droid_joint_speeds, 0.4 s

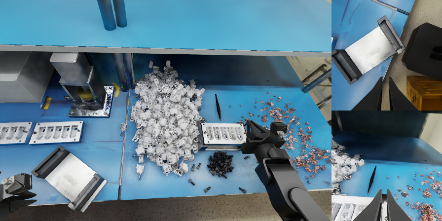R joints -35 41 44 -67 -51 -16 4, 628 -397 117, 97 -6 -25, -4 -99 10, 7. L joints 56 -47 -65 88 67 -34 -68, 452 205 133, 11 -32 -94, -94 -34 0, 9. Camera 432 -68 553, 50 -10 -86, -7 -99 8

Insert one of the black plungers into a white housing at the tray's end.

[-0.01, -0.01, 0.07, 0.01, 0.10, -0.05, 0.03, 0.98, 0.00, 0.00, 0.00, 0.00, 0.00, 0.00, 0.00, 0.91]
